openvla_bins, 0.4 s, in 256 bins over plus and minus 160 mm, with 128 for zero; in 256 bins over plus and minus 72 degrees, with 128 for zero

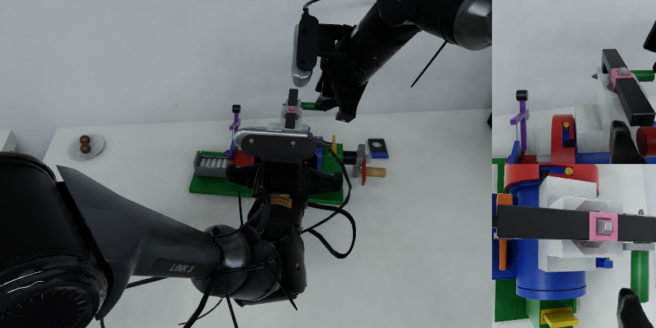R 118 -104 624, -27 32 91, 12 -92 36, 23. L 61 -28 574, 16 -62 77, 99 9 -13, 28. Camera 547, -5 -69 -72

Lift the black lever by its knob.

128 128 128 128 128 128 60 128 128 128 128 128 128 75
